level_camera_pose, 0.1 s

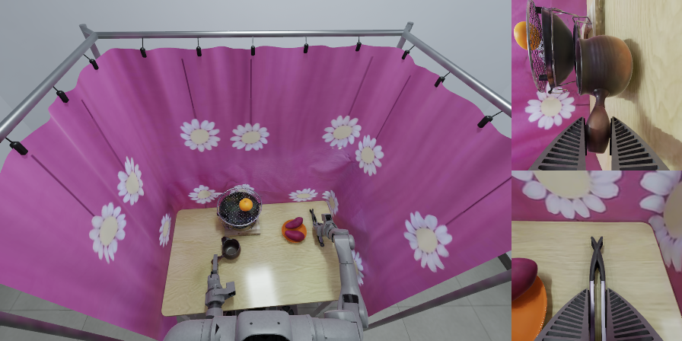R 401 1280 681, -8 78 62, 99 0 12, 23. L -191 1237 448, -13 28 95, 0 96 -28, 35. Camera 1307, 1 75 66, 100 -2 0
R600820420492578562599500512023 L452809362487528595500596472035

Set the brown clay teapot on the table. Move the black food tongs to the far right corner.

R601820420493578562599499512000 L453810363488528595501596472000
